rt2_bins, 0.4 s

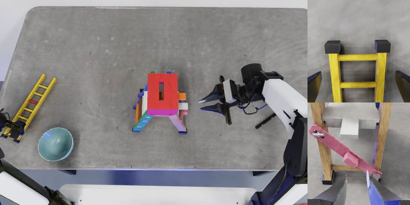R 336 -147 111, -3 84 -55, 100 3 -1, 22. L 265 536 28, 0 1 -100, 33 94 1, 80. Camera 13 15 839, 41 1 -91, 2 -100 0

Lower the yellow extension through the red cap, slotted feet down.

0 128 128 128 128 128 128 191 128 128 120 128 128 128 20
